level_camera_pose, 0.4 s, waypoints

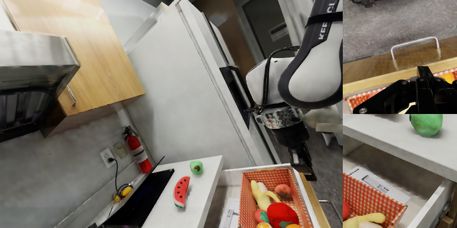R 263 357 380, 1 100 -5, -73 -3 -68, 0. Camera 565, -3 7 100, 90 44 0
R566589345501600495427497432000

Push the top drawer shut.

R574602337503600498440500420000
